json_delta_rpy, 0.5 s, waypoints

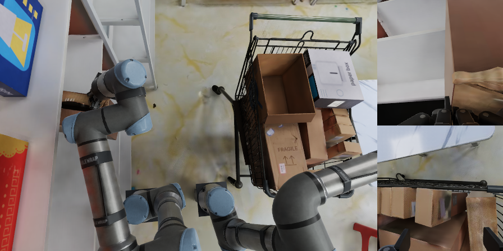R 88 -823 999, 30 -5 -95, -94 14 -31, 88. L 416 282 1100, 17 62 -77, -98 21 -4, 4. Camera 74 3 1863, 26 -7 -96, -9 -99 5

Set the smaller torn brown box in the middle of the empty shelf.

{"right": {"position": {"x": -0.2, "y": -0.1, "z": -0.1}}, "left": {"position": {"x": -99.5, "y": 61.7, "z": -42.7}, "rotation": {"roll": 1.0, "pitch": 2.3, "yaw": 13.6}, "grip": 0.00}}
